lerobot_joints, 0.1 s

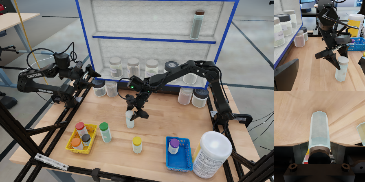R joints 2 121 85 -20 -23 -29, -81 52 86, -40 50 -77, -78 -63 0, 48. L joints 5 9 23 -24 5 1, -1 239 257, -1 -98 -18, -100 1 1, 79. Camera -604 -89 740, 74 14 -66, 16 -99 -2
{"right_j1.pos": 1.6, "right_j2.pos": 121.0, "right_j3.pos": 85.0, "right_j4.pos": -20.2, "right_j5.pos": -23.2, "right_j6.pos": -29.5, "right_grip.pos": 61, "left_j1.pos": 4.7, "left_j2.pos": 9.4, "left_j3.pos": 23.0, "left_j4.pos": -23.7, "left_j5.pos": 4.6, "left_j6.pos": 1.0, "left_grip.pos": 99}

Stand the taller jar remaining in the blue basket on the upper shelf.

{"right_j1.pos": 1.6, "right_j2.pos": 121.0, "right_j3.pos": 84.5, "right_j4.pos": -19.7, "right_j5.pos": -23.2, "right_j6.pos": -29.5, "right_grip.pos": 73, "left_j1.pos": 4.7, "left_j2.pos": 9.4, "left_j3.pos": 23.0, "left_j4.pos": -23.7, "left_j5.pos": 4.6, "left_j6.pos": 1.0, "left_grip.pos": 100}
